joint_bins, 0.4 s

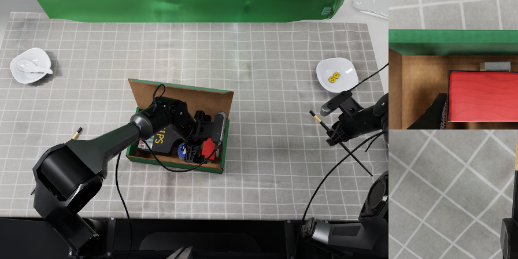R joints -25 91 -56 14 58 -69, 277 -370 78, 11 15 -98, 62 -79 -5, 6. L joints -43 106 -70 -28 50 76, 239 -15 57, -10 -39 -91, -98 17 4, 85. Camera 2 2 856, 34 2 -94, 2 -100 -2

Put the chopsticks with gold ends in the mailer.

157 123 129 131 134 137 0 142 108 137 134 142 133 215
